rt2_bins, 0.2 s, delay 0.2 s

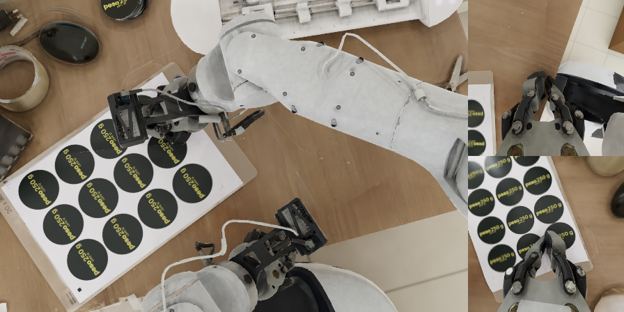R 442 106 21, -1 67 -74, 100 2 1, 0. L 221 -53 17, 23 -64 -73, -94 -34 0, 0. Camera 216 34 904, 17 -5 -98, -26 -97 0

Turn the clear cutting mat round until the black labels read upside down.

0 136 127 133 128 128 128 255 135 134 133 128 128 128 255
